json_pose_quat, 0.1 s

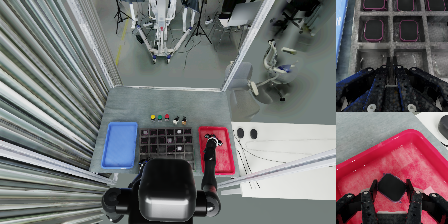R 464 -389 48, 55 -32 -77, -51 -86 0, 54. L 277 125 41, 57 3 -82, 6 -100 0, 8. Camera 11 -18 1283, 48 1 -88, 4 -100 1
{"right": {"position": [0.464, -0.389, 0.048], "rotation": [0.087, 0.908, -0.249, 0.326], "gripper": 0.054}, "left": {"position": [0.277, 0.125, 0.041], "rotation": [0.007, -0.953, -0.030, -0.302], "gripper": 0.008}}

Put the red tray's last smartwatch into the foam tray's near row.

{"right": {"position": [0.445, -0.351, 0.078], "rotation": [0.046, 0.931, -0.124, 0.341], "gripper": 0.014}, "left": {"gripper": 0.000}}
